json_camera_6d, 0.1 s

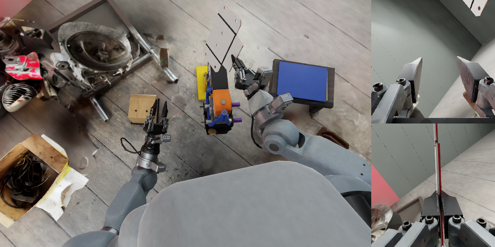R 153 -213 826, -38 -85 36, 87 -19 46, 4. L -91 -75 951, 22 -96 -15, 75 7 65, 41. Camera 1203, 0 -24 -97
{"right": {"position": [0.153, -0.213, 0.826], "rotation": [0.320, -0.489, -0.811, 0.868, -0.192, 0.459], "gripper": 0.004}, "left": {"position": [-0.091, -0.075, 0.951], "rotation": [0.621, 0.255, -0.741, 0.752, 0.070, 0.655], "gripper": 0.041}}

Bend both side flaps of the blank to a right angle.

{"right": {"position": [0.124, -0.193, 0.831], "rotation": [0.409, -0.526, -0.746, 0.822, -0.143, 0.552], "gripper": 0.000}, "left": {"position": [-0.076, -0.082, 0.952], "rotation": [0.640, 0.303, -0.706, 0.728, 0.054, 0.683], "gripper": 0.040}}
